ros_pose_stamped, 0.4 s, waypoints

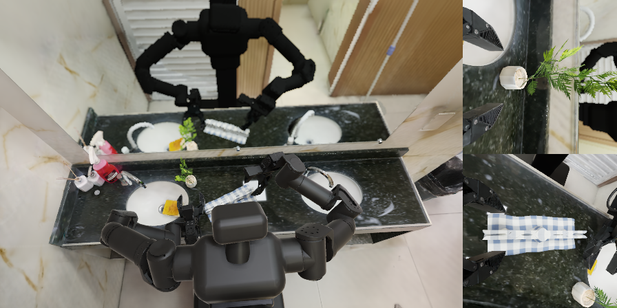R 369 -85 105, -16 41 -90, 92 38 0, 67. L 367 214 59, 95 10 -31, 10 -99 0, 89. Camera -95 13 1272, 49 -1 -87, -5 -100 -1
right_pose: {position: {x: 0.3689, y: -0.0846, z: 0.1050}, orientation: {x: -0.542, y: -0.810, z: -0.127, w: 0.186}}
right_gripper: {position: 0.0671}
left_pose: {position: {x: 0.3675, y: 0.2145, z: 0.0593}, orientation: {x: -0.808, y: -0.041, z: -0.587, w: 0.031}}
left_gripper: {position: 0.0886}

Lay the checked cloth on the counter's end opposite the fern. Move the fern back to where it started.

right_pose: {position: {x: 0.3751, y: -0.0744, z: 0.0358}, orientation: {x: -0.534, y: -0.815, z: -0.126, w: 0.187}}
right_gripper: {position: 0.0680}
left_pose: {position: {x: 0.4296, y: 0.2215, z: 0.0388}, orientation: {x: -0.807, y: -0.043, z: -0.588, w: 0.030}}
left_gripper: {position: 0.0896}
